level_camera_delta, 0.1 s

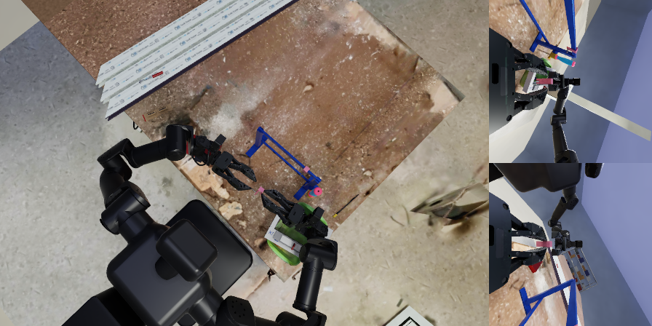R 79 1239 111, -81 -10 58, 50 42 76, 18. L 32 1227 146, 81 7 -58, -50 -42 -76, 38. Camera 1492, 0 98 18, 100 0 0

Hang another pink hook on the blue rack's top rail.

R500500500500500500482 L517500489500500500499
